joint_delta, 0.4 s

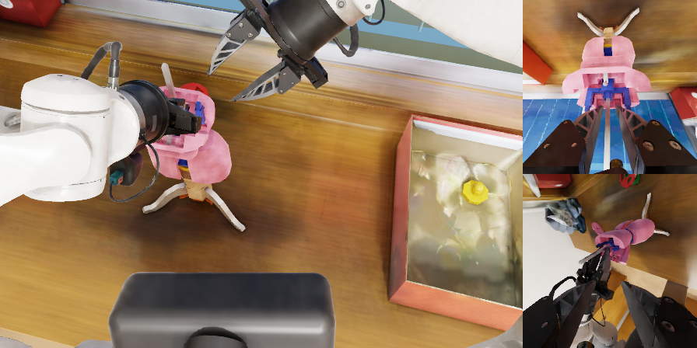R joints 28 -51 -18 -87 -131 37 -62, 389 26 391, -20 75 -63, -34 -65 -68, 45. L joints -45 -29 34 -138 36 -15 -57, 417 114 313, 70 -16 -70, 23 97 0, 22. Camera 0 -25 854, 49 2 -87, 2 -100 -1

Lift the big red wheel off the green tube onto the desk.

R500500500500500500500501 L491508496492490494494502
